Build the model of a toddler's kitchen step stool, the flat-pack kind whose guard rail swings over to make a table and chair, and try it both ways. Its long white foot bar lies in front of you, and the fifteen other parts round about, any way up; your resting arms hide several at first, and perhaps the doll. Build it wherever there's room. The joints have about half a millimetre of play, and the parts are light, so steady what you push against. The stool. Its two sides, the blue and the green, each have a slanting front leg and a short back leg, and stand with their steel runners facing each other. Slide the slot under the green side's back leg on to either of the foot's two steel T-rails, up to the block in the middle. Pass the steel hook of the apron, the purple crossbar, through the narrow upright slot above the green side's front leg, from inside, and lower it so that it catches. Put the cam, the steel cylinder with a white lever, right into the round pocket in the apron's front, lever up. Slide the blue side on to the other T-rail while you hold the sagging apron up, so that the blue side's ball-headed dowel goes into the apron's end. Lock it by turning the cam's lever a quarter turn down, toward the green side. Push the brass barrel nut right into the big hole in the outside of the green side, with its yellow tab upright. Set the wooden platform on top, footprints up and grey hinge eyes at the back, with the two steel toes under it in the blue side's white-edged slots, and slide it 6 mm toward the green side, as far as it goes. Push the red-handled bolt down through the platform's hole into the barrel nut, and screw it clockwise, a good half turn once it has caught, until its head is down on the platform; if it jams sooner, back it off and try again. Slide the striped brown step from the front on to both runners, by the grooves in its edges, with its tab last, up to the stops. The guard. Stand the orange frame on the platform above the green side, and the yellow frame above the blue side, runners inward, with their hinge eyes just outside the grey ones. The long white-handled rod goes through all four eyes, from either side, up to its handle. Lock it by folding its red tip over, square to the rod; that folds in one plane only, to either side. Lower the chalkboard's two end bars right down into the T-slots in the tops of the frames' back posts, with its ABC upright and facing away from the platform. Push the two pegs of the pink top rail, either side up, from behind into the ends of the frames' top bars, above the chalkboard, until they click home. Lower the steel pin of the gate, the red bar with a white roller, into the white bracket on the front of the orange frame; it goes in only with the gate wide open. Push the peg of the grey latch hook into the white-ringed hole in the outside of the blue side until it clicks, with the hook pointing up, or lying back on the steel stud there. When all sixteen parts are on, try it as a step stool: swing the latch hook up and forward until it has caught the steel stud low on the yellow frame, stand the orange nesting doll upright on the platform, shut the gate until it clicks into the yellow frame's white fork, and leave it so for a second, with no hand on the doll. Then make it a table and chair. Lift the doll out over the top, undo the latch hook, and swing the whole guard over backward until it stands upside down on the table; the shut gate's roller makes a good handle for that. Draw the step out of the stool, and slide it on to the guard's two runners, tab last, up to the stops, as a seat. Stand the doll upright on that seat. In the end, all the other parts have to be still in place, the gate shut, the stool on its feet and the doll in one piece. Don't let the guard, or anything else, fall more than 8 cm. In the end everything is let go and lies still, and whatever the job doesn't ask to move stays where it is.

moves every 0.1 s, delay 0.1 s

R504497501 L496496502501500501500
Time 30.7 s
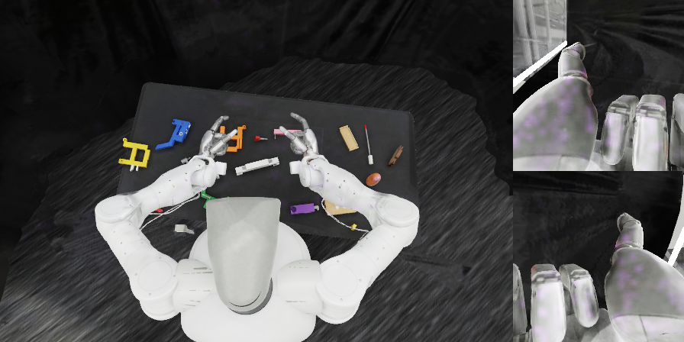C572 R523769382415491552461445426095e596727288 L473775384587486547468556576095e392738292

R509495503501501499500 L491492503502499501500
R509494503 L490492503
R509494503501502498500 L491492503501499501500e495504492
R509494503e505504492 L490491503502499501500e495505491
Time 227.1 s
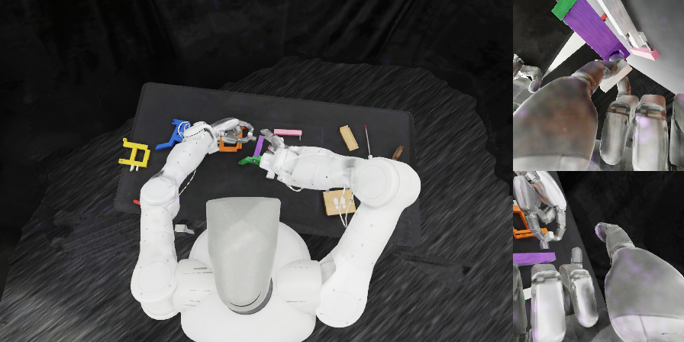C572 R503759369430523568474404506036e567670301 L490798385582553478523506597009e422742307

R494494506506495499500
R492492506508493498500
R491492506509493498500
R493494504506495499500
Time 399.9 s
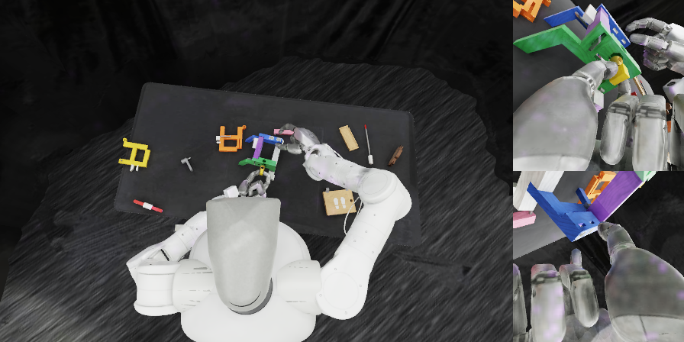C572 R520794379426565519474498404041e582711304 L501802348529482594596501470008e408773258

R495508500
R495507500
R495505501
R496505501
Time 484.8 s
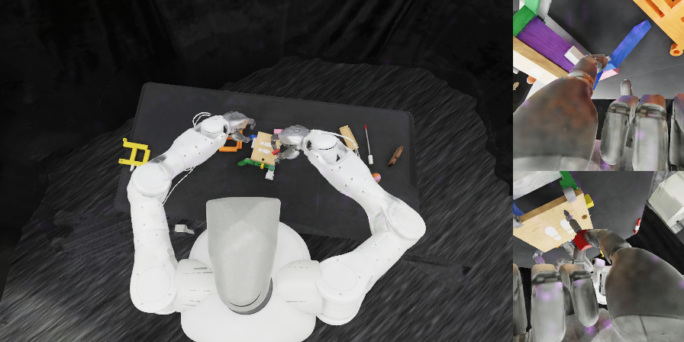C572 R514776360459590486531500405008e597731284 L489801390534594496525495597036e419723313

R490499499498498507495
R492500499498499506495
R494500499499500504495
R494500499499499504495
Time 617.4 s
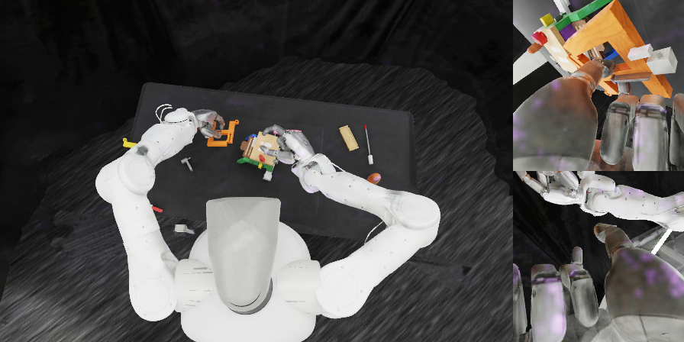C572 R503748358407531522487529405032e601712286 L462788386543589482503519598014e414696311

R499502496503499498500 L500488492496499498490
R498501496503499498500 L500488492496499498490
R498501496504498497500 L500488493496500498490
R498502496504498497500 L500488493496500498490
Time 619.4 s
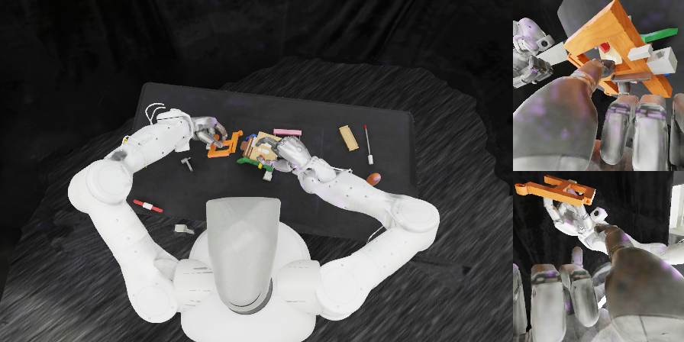C572 R499751350411542519507553416032e602715285 L467769366554574460506544589014e405682302

R499502496503498498500e502507496 L506493489496499497490
R499503497503498498500 L504494491497500498490
R499503497503498498500 L505495492497500499490
R499503495503498498500 L507496490497500498490
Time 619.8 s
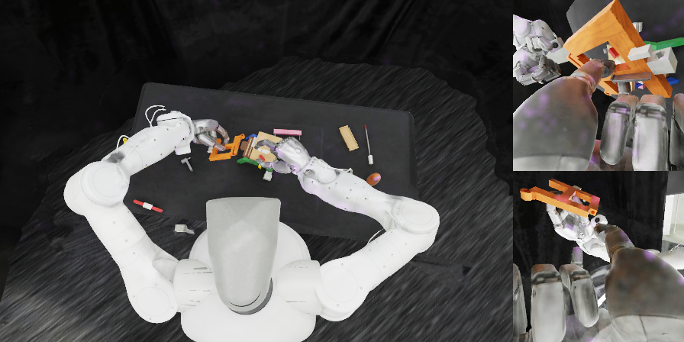C572 R498752349412544518512557418032e602717284 L469766362556570456506549587014e404680301

R499503495504498497500 L508496489497500498490
R498503495504498497500 L508496489496499498490
R498503496503498498500e501506497 L508496489496499498490
R499503496503498498500e501507496 L508496489497500498490
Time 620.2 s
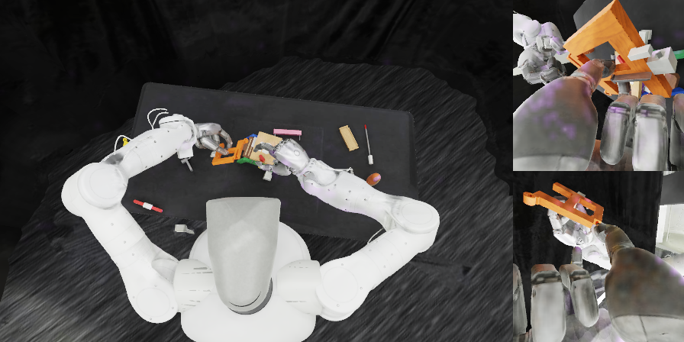C572 R497754347413546518517560422032e602717284 L472765357558566453507553584014e403679300

R499504496503498497500 L508496490497500498490
R499502496503498498500 L507497492497500498490
R499502496503498498500 L507498492498500498490
R499503496503498498500 L507499491498499499490
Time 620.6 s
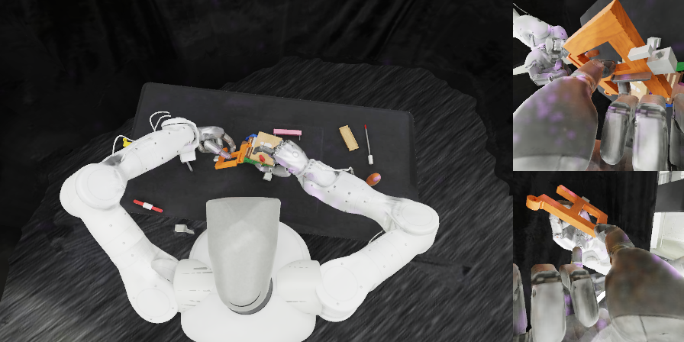C572 R497755345414549517521563425032e603718283 L475764353559563450509557582014e403679299

R499503497503498498500 L507499492498499499490
R499502497503498498500 L506499494498500499490
R499502497e501506497 L505500495498500499490
R499502497502499499500e501507496 L506500494
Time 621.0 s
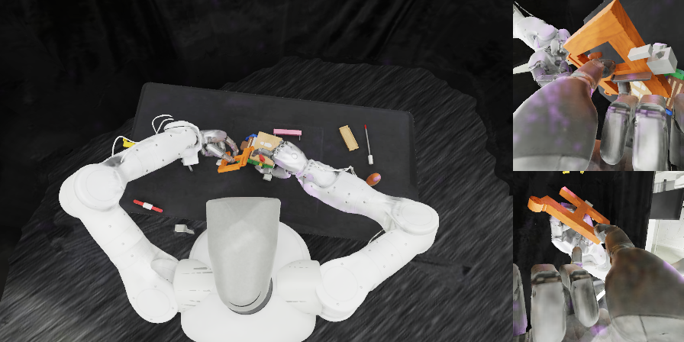C572 R497756344415551517525565429032e602718283 L478763349560561448509559580014e403678299

R500502497 L505500494499500499490
R500502498501499499500 L504499496499500499490e496503499
R500502498 L504499497499499499490
R499502498501499499500 L503500496498499499490
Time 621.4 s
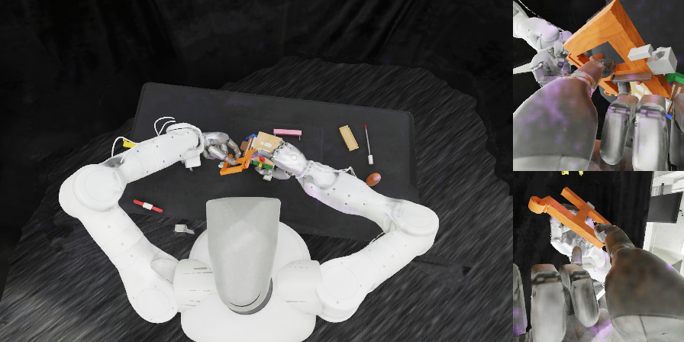C572 R497756343416551517526566430032e603720282 L479763347561559447510560579014e402679298

R499501498502499499500 L503500497
R500501499 L503500497
R500501499501499499500 L503499497
L502499498
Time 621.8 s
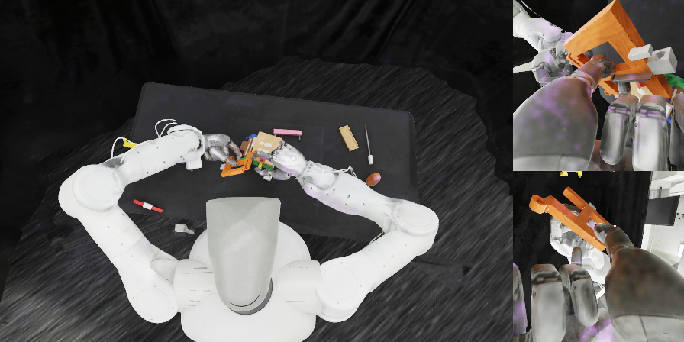C572 R496757342416552517528567432032e603720282 L480763346561558447510562578014e402679298

Re501506496 L502500499499500499490
R500501499e501507496 L502500499
R500502498501500499500 L503500498
L503500497
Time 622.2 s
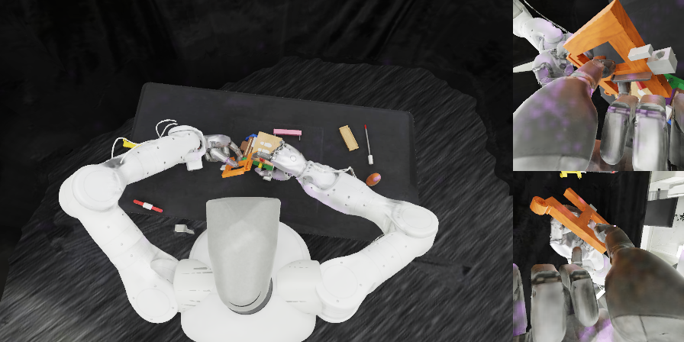C572 R496757342417553517529568432032e603721281 L481763345562557446510562578014e402679298

R500501499 L503500498
R500501499501499499500 L503500498499500499490
R499501499 L503500498
L503500497
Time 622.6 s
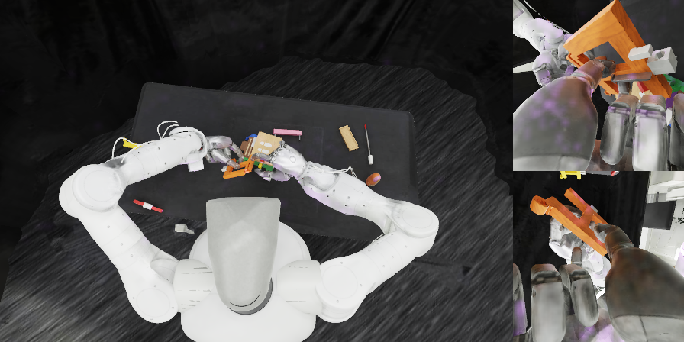C572 R496758341417553517530568433032e603720281 L482764344562557446510563577014e402679299

R500501499501499499500 L503500498
hold
hold
hold
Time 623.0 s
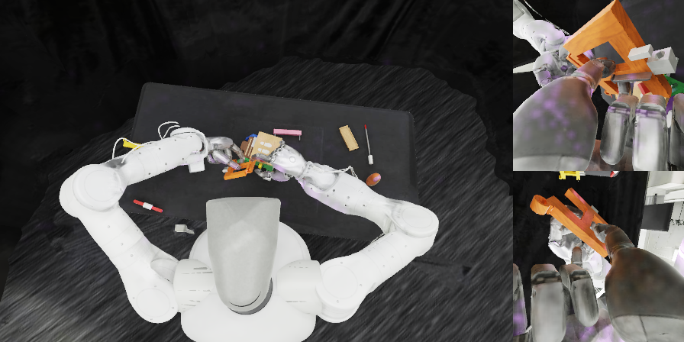C572 R496758341417554516532569434032e603720282 L483764343562556445511563577014e402679299

hold
hold
hold
hold
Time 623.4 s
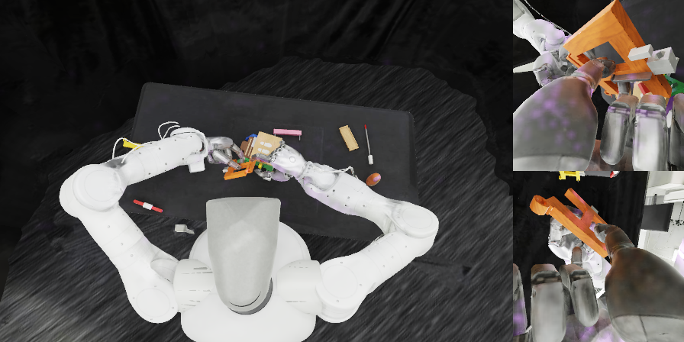C572 R496758341417554516532569434032e603721282 L483764343562556445511563577014e402679299

R497502501
R493504501501501499500
R492505501
R493504501
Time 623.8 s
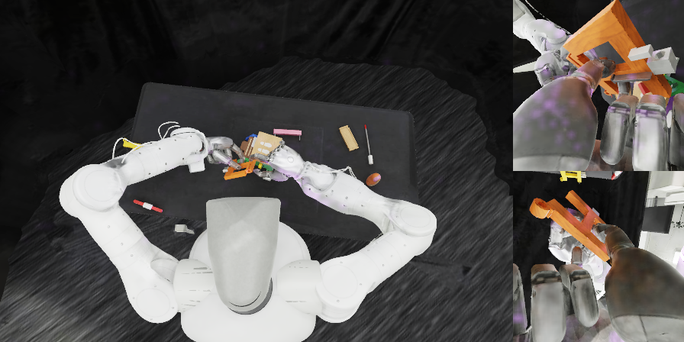C572 R494759341418555517532569435032e602722282 L483764343562556445511563577014e402679299

R493504501
R494504501
R495504501
R495503501
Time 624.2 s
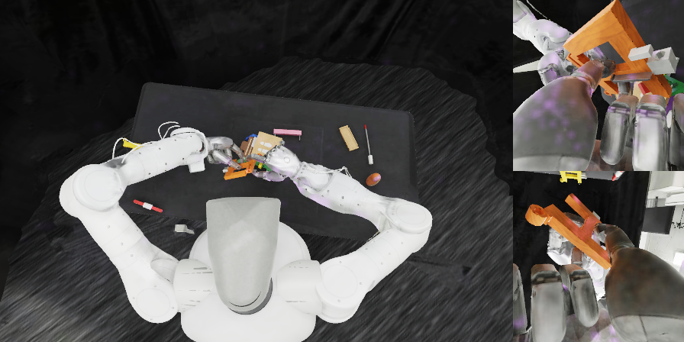C572 R492761342418555518532569435032e600723284 L483764343562556445511563577013e402679299

R495502501
R497501500e499507498
R498502500e499508497
R497502500
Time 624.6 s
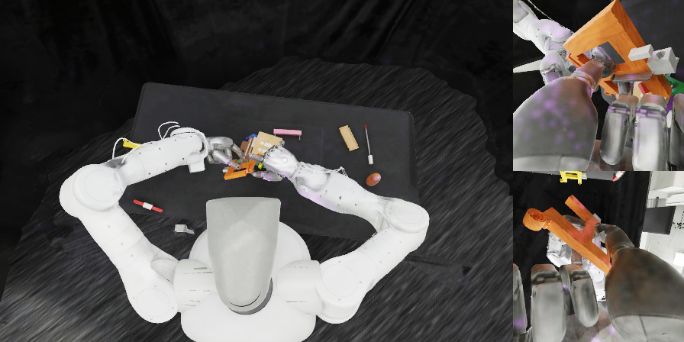C572 R490762342418555518532569435032e599725285 L483764343562556445511563577013e402679299

R496502500
R497502501
R497502501
R497501501
